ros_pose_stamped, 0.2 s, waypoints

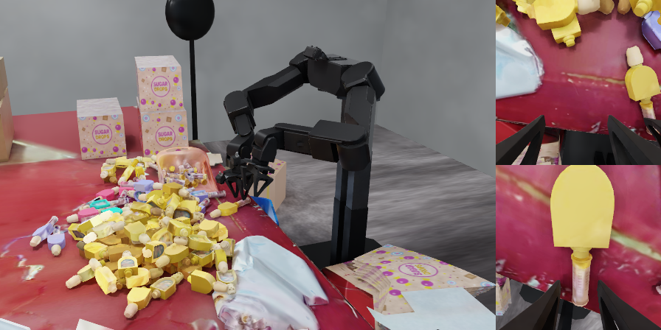R 429 124 43, -2 6 -100, 45 -89 -6, 38. L 442 276 128, 31 4 -95, 14 -99 0, 65. Camera 995 1745 787, -32 -88 -34, -94 35 0
right_pose: {position: {x: 0.4288, y: 0.1237, z: 0.0434}, orientation: {x: -0.973, y: -0.230, z: 0.000, w: 0.032}}
right_gripper: {position: 0.0377}
left_pose: {position: {x: 0.4416, y: 0.2764, z: 0.1281}, orientation: {x: -0.985, y: -0.071, z: -0.158, w: 0.011}}
left_gripper: {position: 0.0649}

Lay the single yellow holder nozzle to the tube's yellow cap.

right_pose: {position: {x: 0.4359, y: 0.1054, z: 0.0924}, orientation: {x: -0.972, y: -0.231, z: -0.001, w: 0.043}}
right_gripper: {position: 0.0432}
left_pose: {position: {x: 0.4426, y: 0.2771, z: 0.1287}, orientation: {x: -0.984, y: -0.074, z: -0.160, w: 0.011}}
left_gripper: {position: 0.0663}
